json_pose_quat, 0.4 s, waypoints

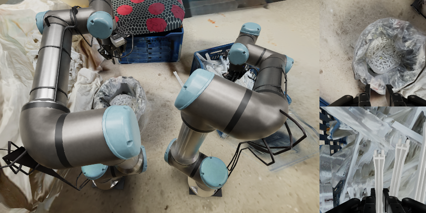R 472 -378 201, -13 -6 -99, 39 -92 0, 15. L 459 217 349, 0 1 -100, -67 75 0, 30. Camera -156 -32 953, 52 3 -85, 7 -100 0
{"right": {"position": [0.472, -0.378, 0.201], "rotation": [0.016, 0.977, 0.200, -0.069], "gripper": 0.015}, "left": {"position": [0.459, 0.217, 0.349], "rotation": [0.002, -0.356, 0.935, 0.003], "gripper": 0.030}}

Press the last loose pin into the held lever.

{"right": {"position": [0.472, -0.378, 0.193], "rotation": [0.015, 0.977, 0.200, -0.071], "gripper": 0.000}}
